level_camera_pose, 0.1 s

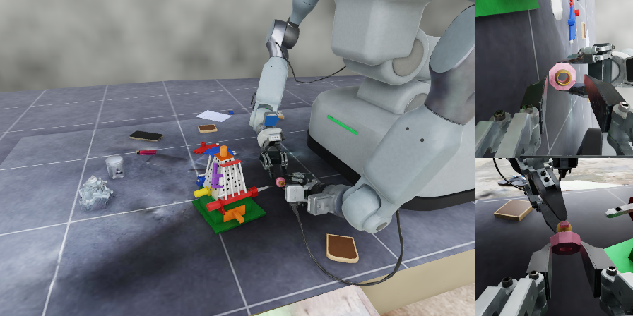R 135 504 784, 12 32 -94, -99 -4 -14, 28. L 143 495 753, -46 32 83, -1 -93 36, 35. Camera 584, 0 48 88, 100 0 0
R534626446512532406401496486028 L536624438454532583499407536035

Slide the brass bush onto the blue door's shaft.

R534626446512531406401496486000 L538622434454533582499407536035
